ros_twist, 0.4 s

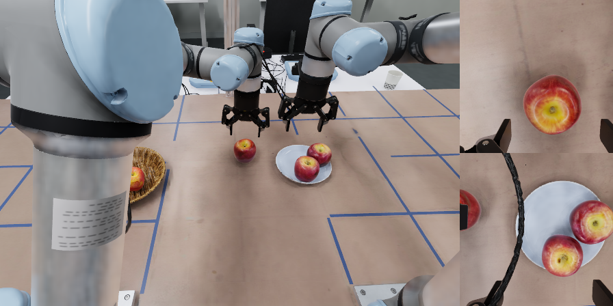R 475 -179 187, -1 0 -100, -7 -100 0, 88. L 561 -23 106, -1 0 -100, -17 -99 0, 88. Camera -90 43 625, 74 -2 -68, -3 -100 -1

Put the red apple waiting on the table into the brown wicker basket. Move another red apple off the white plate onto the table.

right_twist: {linear: {x: 0.000, y: 0.000, z: 0.000}, angular: {x: 0.00, y: 0.00, z: 0.00}}
right_gripper: {position: 0.088}
left_twist: {linear: {x: -0.001, y: 0.001, z: 0.002}, angular: {x: 0.00, y: 0.00, z: 0.00}}
left_gripper: {position: 0.088}
